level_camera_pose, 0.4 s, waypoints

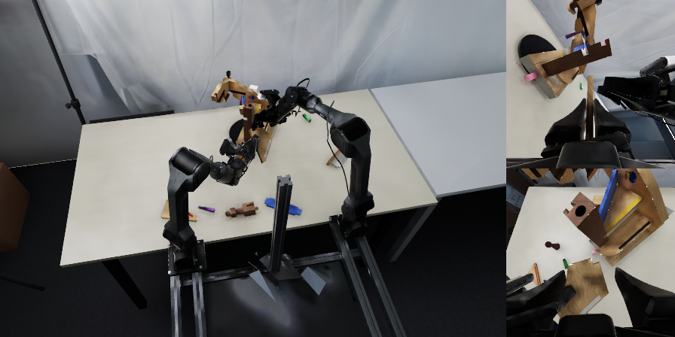R 39 945 976, -49 84 22, 78 31 54, 83. L 8 972 917, 42 16 89, 36 -93 0, 10. Camera 1146, 0 78 63, 100 0 0
R510736494451584522578531554083 L502743479542516589536407500010

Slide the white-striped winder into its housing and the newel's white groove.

R512739494459587529584523550045 L493742474535514593527404504000
